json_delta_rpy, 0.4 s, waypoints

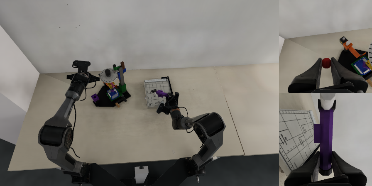R 382 -208 111, 95 4 -31, 31 -29 90, 22. L 467 279 236, 67 18 -72, 1 -97 -23, 18. Camera -130 5 992, 53 -3 -85, -6 -100 0

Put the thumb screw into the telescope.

{"right": {"position": {"x": -0.2, "y": -0.1, "z": -0.3}, "rotation": {"roll": 0.0, "pitch": 0.1, "yaw": 0.0}, "grip": 0.00}, "left": {"position": {"x": -13.2, "y": 31.6, "z": -47.1}, "rotation": {"roll": -7.8, "pitch": 4.8, "yaw": 16.8}, "grip": 0.00}}
